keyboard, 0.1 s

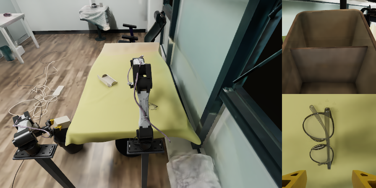R 23 715 813, 24 96 -13, 45 1 89, 45. L -752 1107 835, 72 15 68, -69 -2 73, 85. Camera 815, 0 66 75, 100 0 0

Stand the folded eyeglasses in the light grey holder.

R> d3 f9 s2 k2 l4 x1 L> x26
